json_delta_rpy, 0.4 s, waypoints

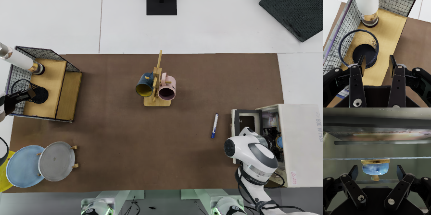R 413 -585 130, 1 -93 -37, 100 1 1, 85. L 637 546 290, 55 14 -82, 25 -97 0, 45. Camera 479 12 882, 15 -1 -99, -2 -100 1

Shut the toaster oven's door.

{"right": {"position": {"x": -9.1, "y": 76.6, "z": 3.1}, "rotation": {"roll": 0.7, "pitch": 0.5, "yaw": -1.8}, "grip": 0.52}, "left": {"position": {"x": 0.3, "y": 0.0, "z": 0.1}, "grip": 0.51}}
